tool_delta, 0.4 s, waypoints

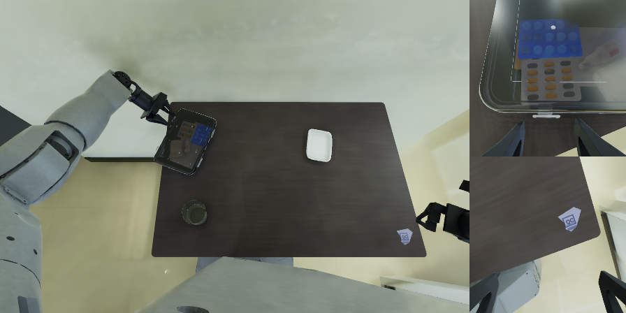R 527 621 55, 3 100 8, 92 0 -38, 89. L -246 776 462, 66 71 -25, -34 -1 -94, 44. Base. Head 8 69. Camera 826, 0 93 37, 100 0 0

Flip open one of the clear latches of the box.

R500500500500500500500 L502497508500500500501
